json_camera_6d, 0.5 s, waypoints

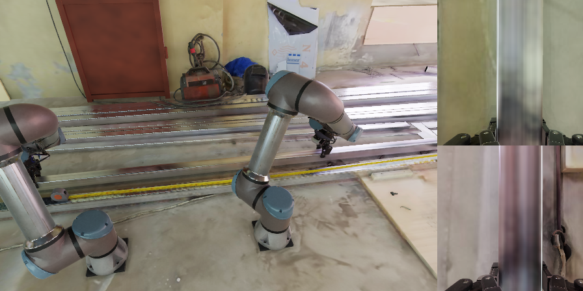R 554 41 1482, 0 78 63, 14 62 -77, 50. L -878 180 1321, 1 79 62, -15 -61 78, 50. Camera 1003, 0 -78 -62
{"right": {"position": [0.554, 0.041, 1.482], "rotation": [0.989, -0.093, 0.111, 0.145, 0.618, -0.773], "gripper": 0.050}, "left": {"position": [-0.878, 0.180, 1.321], "rotation": [-0.989, 0.095, -0.111, -0.146, -0.610, 0.778], "gripper": 0.050}}

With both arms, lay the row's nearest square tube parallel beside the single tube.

{"right": {"position": [0.555, 0.045, 1.486], "rotation": [0.989, -0.098, 0.111, 0.148, 0.620, -0.770], "gripper": 0.015}, "left": {"position": [-0.879, 0.183, 1.326], "rotation": [-0.990, 0.093, -0.110, -0.144, -0.615, 0.775], "gripper": 0.016}}
